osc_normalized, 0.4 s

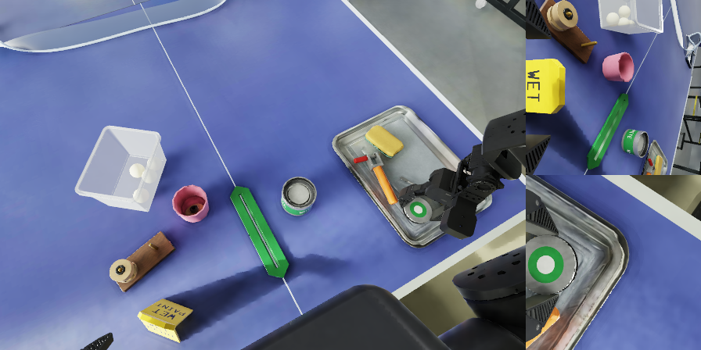R 182 -474 23, 0 -1 -100, 81 59 -1, 72. L 209 223 137, 58 -59 -55, -71 -70 0, 105. Camera 145 5 756, 39 -20 -90, -45 -89 0

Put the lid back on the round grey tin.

[0.010, -0.002, 0.178, -0.001, -0.007, -0.002, -0.06, 0.000, 0.000, 0.000, 0.000, 0.000, 0.000, -0.93]
